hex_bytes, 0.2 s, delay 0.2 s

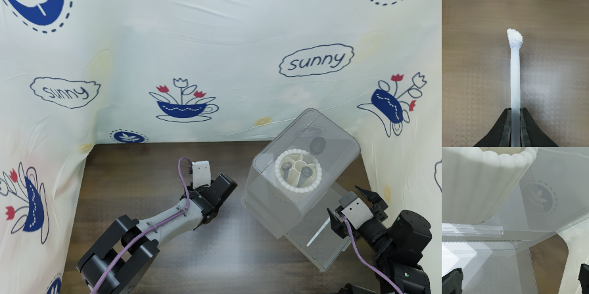R 347 739 209, -26 51 82, 70 -49 52, 89. L -59 879 301, -20 75 63, 98 11 18, 6. Camera 938, 2 89 45, 100 -2 0

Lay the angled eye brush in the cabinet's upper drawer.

7ED8247EB8A572980900074586B6E97B480B8E6FFF
